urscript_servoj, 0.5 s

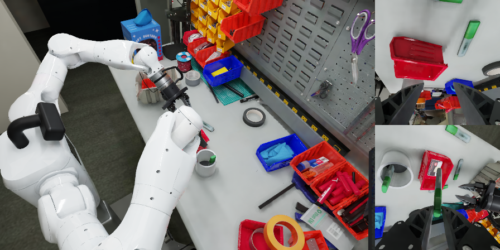R joints 66 -29 -45 -111 -6 -47 40, 441 -128 237, 43 44 -79, -21 90 38, 11. L joints -23 -43 25 -88 106 -24 42, 523 24 136, 22 -68 -70, 97 25 6, 46. Camera 156 -545 902, 34 53 -78, 83 -56 -1
servoj([1.1566, -0.5131, -0.7783, -1.9458, -0.1075, -0.8270, 0.6904]) # right
rq_move(220) # right
servoj([-0.3981, -0.7465, 0.4283, -1.5395, 1.8544, -0.4195, 0.7264]) # left
rq_move(104) # left

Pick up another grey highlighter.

servoj([1.2317, -0.5551, -0.8249, -1.9067, -0.0179, -0.8350, 0.8283]) # right
rq_move(255) # right
servoj([-0.3226, -0.9197, 0.4678, -1.2507, 1.9099, -0.3648, 0.8352]) # left
rq_move(103) # left
